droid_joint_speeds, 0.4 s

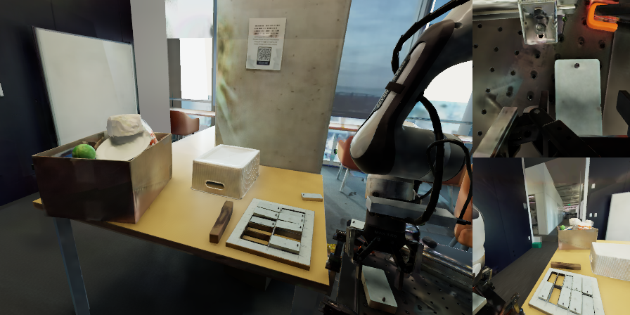R joints 25 5 -27 -167 63 151 15, 264 30 162, -9 41 -91, 98 21 1, 73. Camera 352 525 559, 46 -83 -32, -86 -50 5

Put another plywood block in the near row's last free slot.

[0.00, -0.01, 0.01, -0.01, 0.00, 0.02, 0.02, 0.17]
